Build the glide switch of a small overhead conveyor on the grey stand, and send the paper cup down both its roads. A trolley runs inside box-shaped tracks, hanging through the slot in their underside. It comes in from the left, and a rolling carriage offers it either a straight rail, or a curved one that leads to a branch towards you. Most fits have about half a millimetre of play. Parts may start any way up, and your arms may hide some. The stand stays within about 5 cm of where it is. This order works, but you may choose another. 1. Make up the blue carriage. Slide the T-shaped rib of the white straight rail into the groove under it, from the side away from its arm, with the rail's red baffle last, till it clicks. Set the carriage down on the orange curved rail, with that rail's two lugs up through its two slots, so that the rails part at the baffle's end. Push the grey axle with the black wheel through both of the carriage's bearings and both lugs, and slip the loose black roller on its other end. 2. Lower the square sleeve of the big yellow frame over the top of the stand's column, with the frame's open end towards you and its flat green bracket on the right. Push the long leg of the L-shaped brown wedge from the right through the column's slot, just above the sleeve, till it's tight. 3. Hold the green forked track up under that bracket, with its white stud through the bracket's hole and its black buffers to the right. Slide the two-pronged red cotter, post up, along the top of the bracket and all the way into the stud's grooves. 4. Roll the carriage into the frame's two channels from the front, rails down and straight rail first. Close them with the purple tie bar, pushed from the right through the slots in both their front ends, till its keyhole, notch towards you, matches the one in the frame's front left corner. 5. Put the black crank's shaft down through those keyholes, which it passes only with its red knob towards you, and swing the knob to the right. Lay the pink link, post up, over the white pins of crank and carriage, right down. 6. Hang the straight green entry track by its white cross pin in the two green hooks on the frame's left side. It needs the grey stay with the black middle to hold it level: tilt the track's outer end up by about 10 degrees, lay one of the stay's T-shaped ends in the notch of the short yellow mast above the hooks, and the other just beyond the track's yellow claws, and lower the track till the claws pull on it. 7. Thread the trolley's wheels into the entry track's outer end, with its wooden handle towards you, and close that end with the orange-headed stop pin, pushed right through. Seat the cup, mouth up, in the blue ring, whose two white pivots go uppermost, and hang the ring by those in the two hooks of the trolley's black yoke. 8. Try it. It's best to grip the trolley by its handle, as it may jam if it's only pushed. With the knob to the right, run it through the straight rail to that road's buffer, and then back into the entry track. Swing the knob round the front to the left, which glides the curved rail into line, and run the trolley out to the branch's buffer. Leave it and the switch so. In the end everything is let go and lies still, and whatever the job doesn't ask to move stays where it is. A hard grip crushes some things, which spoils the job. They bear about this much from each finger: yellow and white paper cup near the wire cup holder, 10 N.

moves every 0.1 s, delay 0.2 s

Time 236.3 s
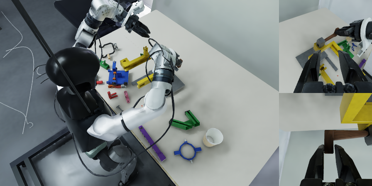C559 R545642375559570540445499583016e514620314 L512623393584550477487478403030e445622390

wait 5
R500501499499500498490
R500501498498500497490
hold
R501501498
hold
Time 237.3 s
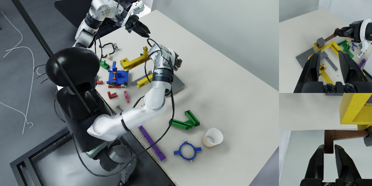C559 R544642375560570539444502583016e514620315 L512623393584550477487478403030e445622390

hold
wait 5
R500500501
R500501503501500501490
R499501504
R498501504
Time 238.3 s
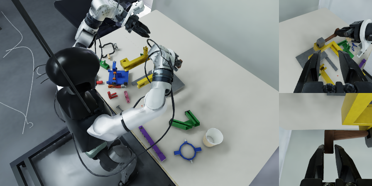C559 R545642375561570538445502583016e514620315 L512623393584550477487478403030e445622390

R498500504
R498500504
R498500504
R497499505
R496499506
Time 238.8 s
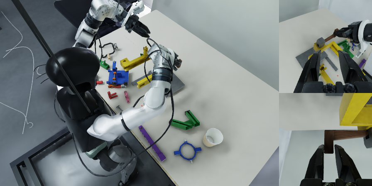C559 R544643376560570538445502584016e513620316 L512623393584550477487478403030e445622390

R495499508
R500500500500500500490
R500500500
hold
hold
